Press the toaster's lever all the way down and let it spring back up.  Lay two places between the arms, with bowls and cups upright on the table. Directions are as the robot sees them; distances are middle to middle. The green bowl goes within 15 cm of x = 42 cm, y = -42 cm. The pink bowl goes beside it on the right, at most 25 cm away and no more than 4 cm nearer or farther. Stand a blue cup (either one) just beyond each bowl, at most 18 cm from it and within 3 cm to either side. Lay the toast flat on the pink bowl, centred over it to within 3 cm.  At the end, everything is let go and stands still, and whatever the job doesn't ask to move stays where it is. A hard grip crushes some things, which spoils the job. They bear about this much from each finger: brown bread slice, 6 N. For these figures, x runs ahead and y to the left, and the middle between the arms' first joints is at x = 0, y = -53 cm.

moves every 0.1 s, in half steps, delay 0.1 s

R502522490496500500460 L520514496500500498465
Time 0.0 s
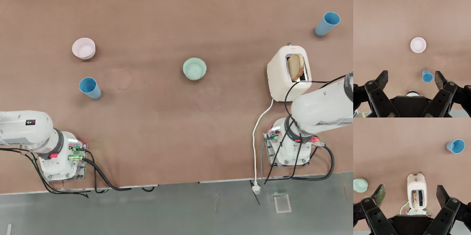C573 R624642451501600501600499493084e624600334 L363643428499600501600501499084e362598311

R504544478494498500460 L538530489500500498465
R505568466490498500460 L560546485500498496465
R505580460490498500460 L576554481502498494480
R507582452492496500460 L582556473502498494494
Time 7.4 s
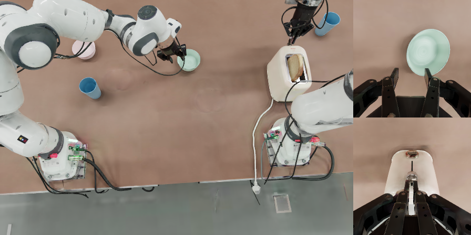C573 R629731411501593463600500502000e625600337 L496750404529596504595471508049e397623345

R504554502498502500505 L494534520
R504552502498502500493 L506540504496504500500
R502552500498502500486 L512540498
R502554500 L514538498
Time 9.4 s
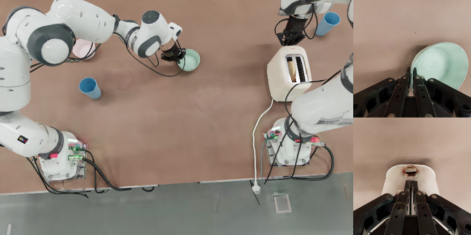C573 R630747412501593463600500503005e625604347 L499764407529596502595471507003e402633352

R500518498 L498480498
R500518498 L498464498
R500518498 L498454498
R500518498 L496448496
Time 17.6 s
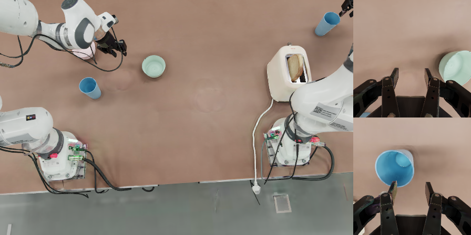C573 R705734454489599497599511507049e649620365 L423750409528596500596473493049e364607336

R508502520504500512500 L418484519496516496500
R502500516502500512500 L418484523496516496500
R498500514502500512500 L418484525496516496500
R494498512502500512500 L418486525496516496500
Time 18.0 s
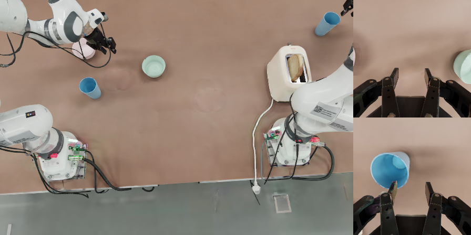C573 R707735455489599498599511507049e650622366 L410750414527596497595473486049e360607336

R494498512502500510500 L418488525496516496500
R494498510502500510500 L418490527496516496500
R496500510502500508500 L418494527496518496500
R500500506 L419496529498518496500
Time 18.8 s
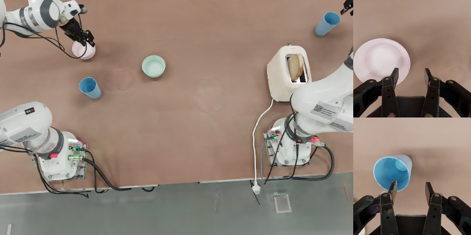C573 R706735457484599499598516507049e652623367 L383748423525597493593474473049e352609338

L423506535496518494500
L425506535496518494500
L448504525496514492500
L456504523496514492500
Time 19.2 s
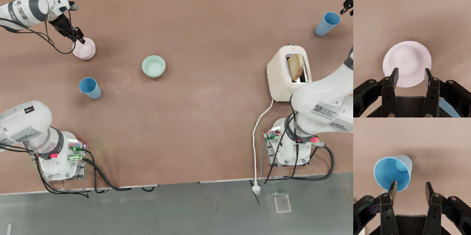C573 R706735457484599499598516507049e651623367 L371749428524597491591474467049e348611341

L462504519496514492500
L464504519496514494500
L468502517496512494500
L472502513498510494500
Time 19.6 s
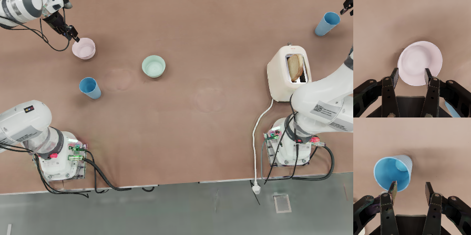C573 R706735457484599499598516507049e651623367 L364749431524596490589474463049e345613343

L478502510498510494500
L480502506496508494500
L484502506496508494500
L484502506496508494500
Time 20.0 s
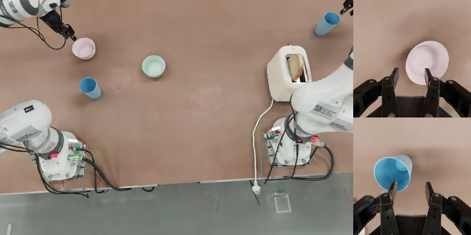C573 R706735457484599499598516507049e651623367 L361749433524597489588474461049e343614344

L484502506498508492500
L486502504498508492500
L492502502498506492500
L496500500496506494500
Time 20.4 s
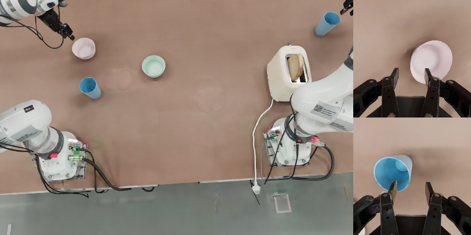C573 R706735457484599499598516507049e651623367 L358749434524596489588474460049e343615344

L502500500496506494500
L502500498496506494500
L504500498498506494500
L504502498498506494500
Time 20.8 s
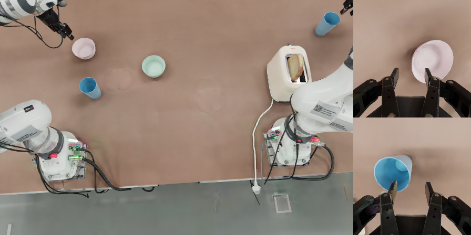C573 R706735457484599499598516507049e651623367 L358749434524596488587473460049e342615345

L504500500498504494500
hold
L504500502
L504498502
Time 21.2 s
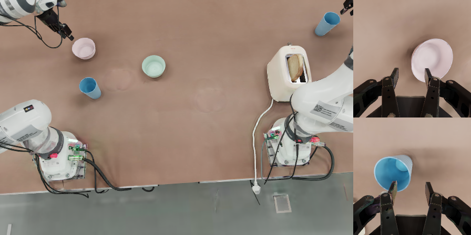C573 R706735457484599499598516507049e651623367 L358750434526596487586471458049e341616345

L504498500
L504498498
L504498498
hold
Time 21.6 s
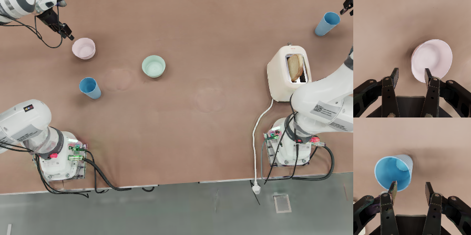C573 R706735456484599499598516507049e651623367 L358750434526596487586471458049e340617346

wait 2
R498524502 L508522494
R494550504 L514546490
R492570506 L518566488
R490584510 L522580490
R492580512 L520574494
R494570514 L516564496
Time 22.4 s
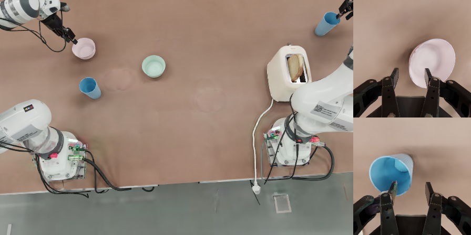C573 R704744455485599498599515507049e651624368 L362758431529595486585468459049e339619348

R496548516 L506542500502500506500
R498528518 L498524502502500508500
R498516518 L492512502504500508500
R498510518 L490506504504500508500
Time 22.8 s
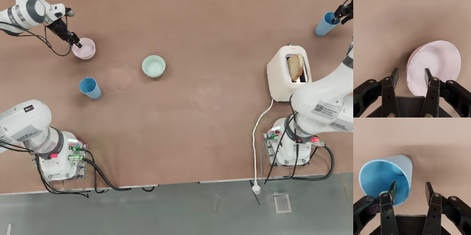C573 R704748455486599497599515507049e651626370 L364763431530594486585467459049e338622351

R498510518504500504460 L490506504504500508460
R498508518504500504460 L490506502504500508460
R500508516502498502460 L492504500502500508460
R504508512502498502467 L496502496500500506465
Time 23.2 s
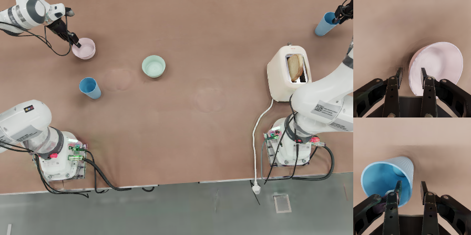C573 R703749456485599498599515506018e652627370 L363764432528595487585469458020e339622351

R508506510502498502482 L498500496500498504479
R508504506500500502491 L498498496500498502490
R508502504 L498496496
R504502502 L496494496
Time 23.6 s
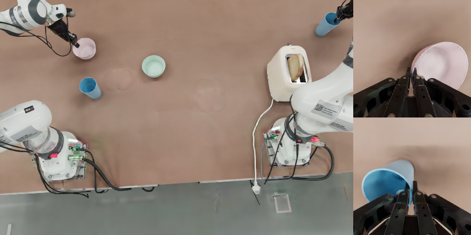C573 R704749457484599499599516506004e652627371 L363764432527595487586470459003e339622351

R500480500 L498472496
R498458498 L498450496
R498434496 L500428496
R496414492 L502412494
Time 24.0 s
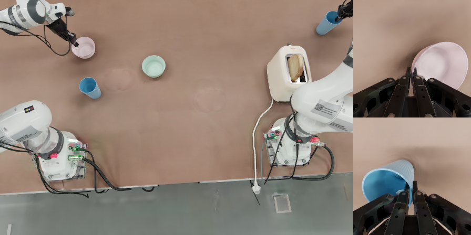C573 R704747459484599500598516507004e653627370 L361760432525596488587472458003e341620349

R494426484 L508430492
R492444478 L510454490
R492464474 L514478490496498492497
R492478474 L514492490496498490497
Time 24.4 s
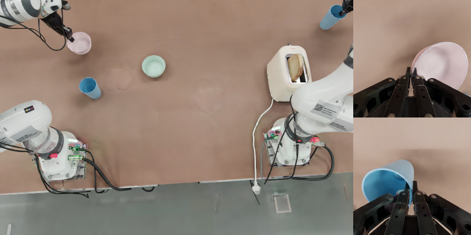C573 R705740461483599501598517508004e652626369 L360752432522597488587475457003e343616345

R491484472494500498496 L516496494496498490497
R494484474494500498496 L514496496498498490497
R494484474 L512496498498498492497
R496486478 L508496500500500494497
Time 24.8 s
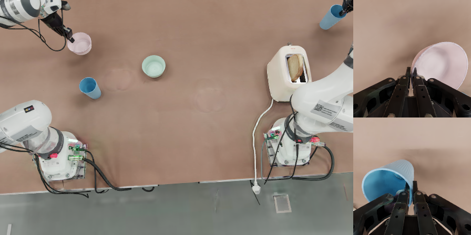C573 R704739459483598500598517508004e652625368 L362752431525596487587472459003e343615345

R496490482 L506498502
R496496490 L504500502
R498500496
hold
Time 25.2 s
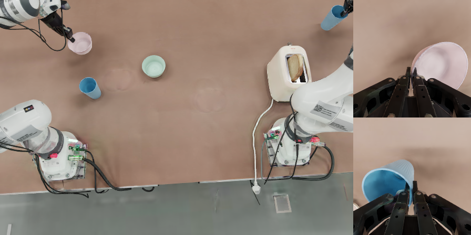C573 R703737457484599499598517508004e651623367 L362751431526596487586471459003e342615345

R502504504
R504504504
R506502504
R504502504
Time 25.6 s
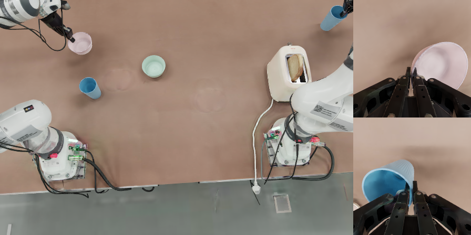C573 R703737457484599498598516507004e651623367 L362751431526596487586471459003e342615345

R504502506
R504504506
R504504506
R502502506
R504502506
R504502506
R502504506
R502504506
R502504504
R502502504
R500502504
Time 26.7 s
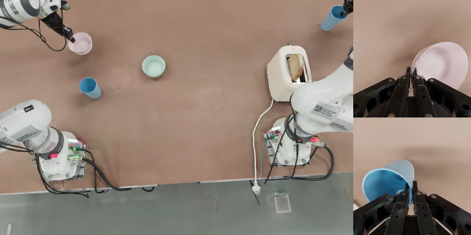C573 R704738457484599498598516507004e651623367 L362752431526596487586471459003e342615345

hold
hold
hold
hold
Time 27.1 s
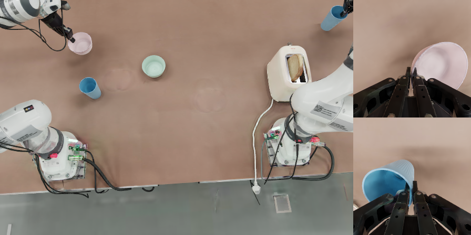C573 R704738457484599499598516507004e651623367 L362752431526596487586471459003e343615345

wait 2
L524498500
L546494495
L572490491
L588488484
L594488478
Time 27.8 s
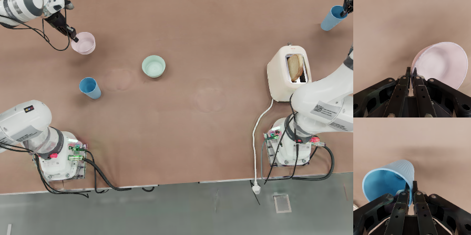C573 R704738457484599499598516507004e651624368 L371751431527595487585470457003e344615345

L592484474
L586482472
L581478471500496504497
L579476471500496504497
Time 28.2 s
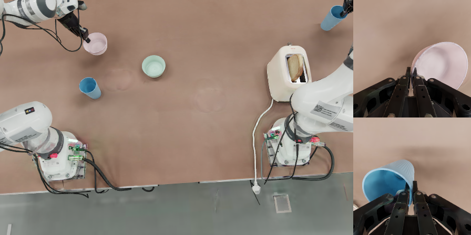C573 R704738457484599499598516507004e651624368 L386750429528595486585468457003e349615346

L579474471500496506497
L579474471502494506497
L580476473502494506497
L579476471502494506497
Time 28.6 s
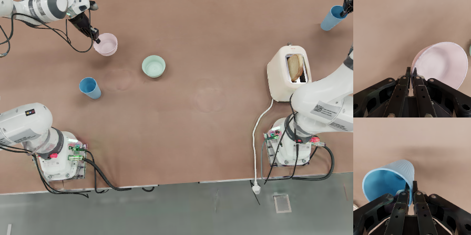C573 R704738457484599499598516507004e651624368 L400748427528595486585468457003e353614346

L577476471502496506496
L580476473502496504497
L580476473502496504497
L580478475502496504497
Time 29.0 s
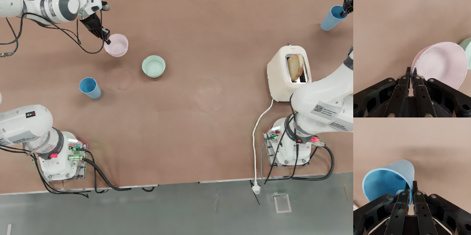C573 R704738457484599499598516507004e651624368 L414746424528595485585468457003e358613345

L580478477502494504497
L580476479502494504497
L580476481502496504497
L582474483502496504497
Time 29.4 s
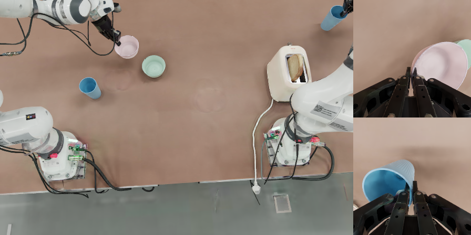C573 R704738457484599499598516507004e651624368 L427745420528595485585468457003e362613345

L582476485502496504497
L584478486504496504497
L584480488504496504497
L586482490502496504497
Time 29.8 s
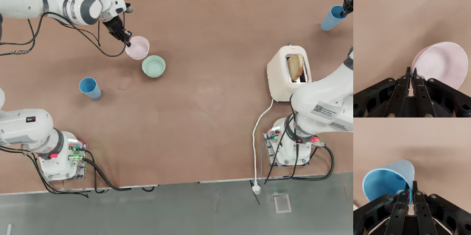C573 R704738457484599499598516507004e651624368 L441742417528595486585469458003e367613345

L586486490
L586492494
L586498494
L584506496
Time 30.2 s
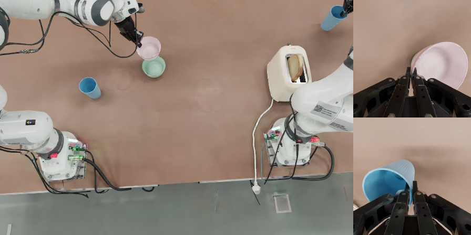C573 R704738457484599499598516507004e651624368 L455739414529595486585468459003e372614346

L584510498502498506497
L582516499502498506497
L584520500502498506497
L584524500504500506497
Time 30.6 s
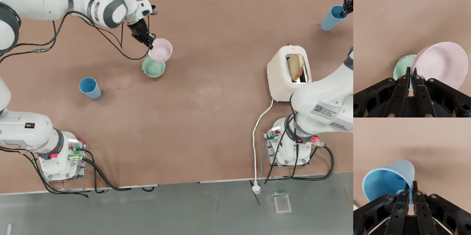C573 R704738457484599499598516507004e651624367 L468740411528595485585468459003e377617348

L584528502504500504497
L584532502504498504497
L584534504504498504497
L584536506504498504497
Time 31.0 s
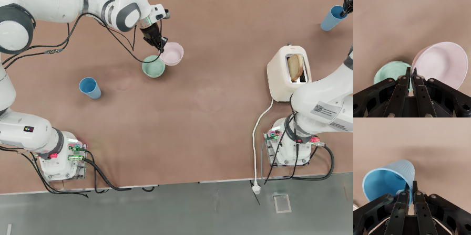C573 R704738457484599499598516507004e651624367 L481743408528595485585468458003e384622352

L586536506504498504497
L586540506506496504497
L582542507506496504497
L558532511506498504497
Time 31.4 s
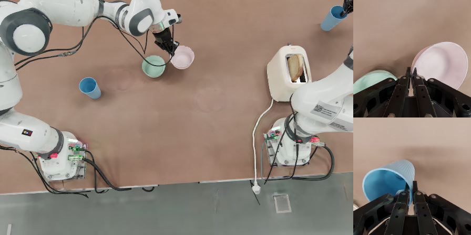C573 R704738457484599499598516507004e651624367 L494748406528595484585468459003e391629355

L538540515506498504497
L520546520506498504497
L508540520506496504496
L504540518506496504497
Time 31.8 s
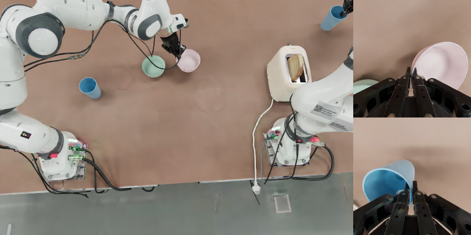C573 R704738457484599499598516507004e651624367 L499754406528595484585468458003e395634356

L504536516506496504497
L502528514506498504497
L502526514506498504497
L502522514506498504497
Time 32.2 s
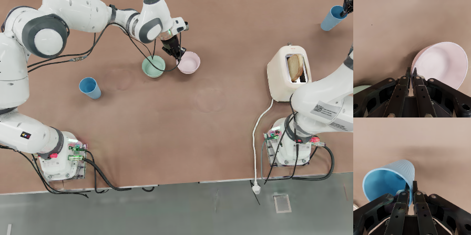C573 R704738457484599499598516507004e651624367 L499759406528595484585468459003e396637358

L502520514506498504497
L502520514506498504497
L502522514506498504497
L502522514508498504497
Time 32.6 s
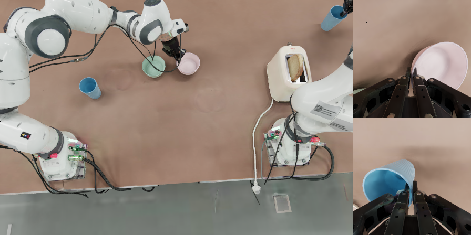C573 R704738457484599499598516507004e651624367 L499762406528595484586468459003e397638359

L504516514508498504497
L504510514506498504497
L502506512506498504497
L502504514506498504496
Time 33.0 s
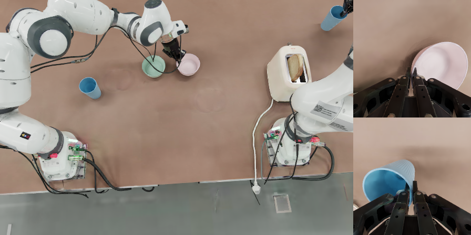C573 R704738457484599499598516507004e651624367 L499763406528595484585468459003e397640359

L500504512506498504497
L500502512506498504497
L502502510
L502502506
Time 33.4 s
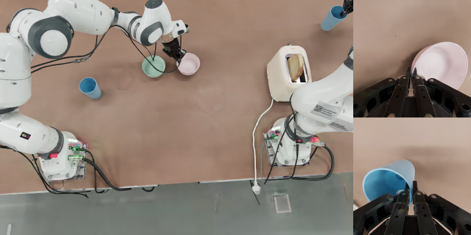C573 R704738457484599499598516507004e651624367 L499763407527595486586470459003e398640359

L502502504
hold
hold
hold
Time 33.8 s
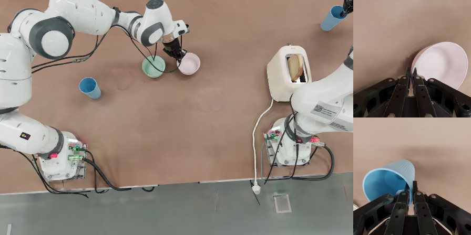C573 R704738457484599499598516507004e651623367 L500764408526596487586471459003e398640359

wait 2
R476498496 L498498498500502500540
R452498495 L498498498500502500540
R426498491 L498498498500500500540
R408498486 L498498498500500500531
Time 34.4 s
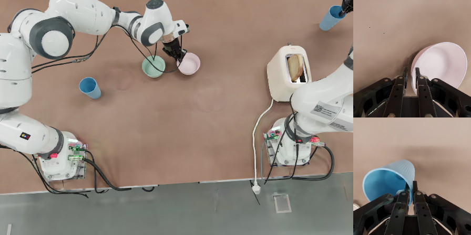C573 R699738457483598498598517507004e649622367 L500764408526596487586471459025e398640359

R402500484 L492476502500500500519
R404500482 L486454504500500500507
R406500482504502494496 L474430504
R410502480504502494496 L460410501498502500500
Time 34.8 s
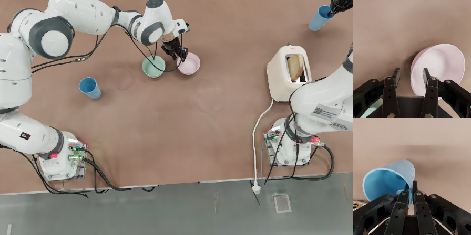C573 R684737457482598497598518507004e644618364 L500761410527596489586471459044e397638358

R412502480504502494496 L438410489496506502505
R412502480502500494496 L418416476496508504505
R414500480502500494496 L401438462496512504505
R414500482504500494496 L393454450496512504500
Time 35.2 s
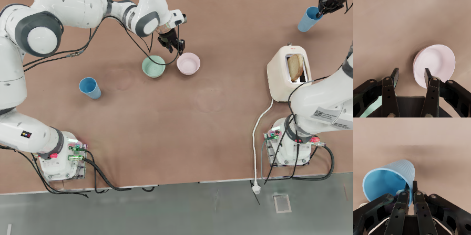C573 R669737455482598497598519507004e639614360 L493749412526596490586472457049e392631356

R416500482504500494496 L391468442494514504500
R416502482504500494496 L391476438494514502500
R416500482504500494496 L391478438496514502500
R416500482504500494496 L393478440498514500500
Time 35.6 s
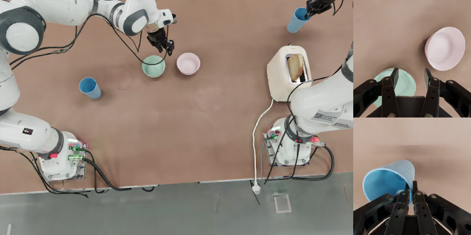C573 R655737453481598497598519507004e635611357 L480747408523597488583474451049e385623352

R416500482504500494496 L395476442498514500500
R418500483504500494496 L395476444500512500500
R418500483504500494496 L395476446500512500500
R418500483504500494496 L395476446500512500500
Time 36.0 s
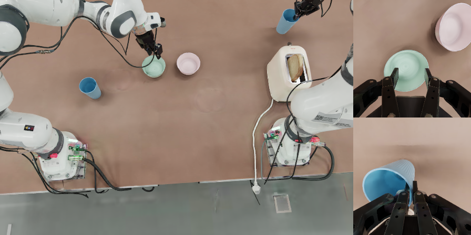C573 R640737451481598497598519507004e630608354 L466745403521597486580475446049e378616346

R418500485504500494496 L395476446502512500500
R420500485506500494496 L397476448502512502500
R420500485506500494496 L397478448502512502500
R420500485506500494496 L397478448502512502500
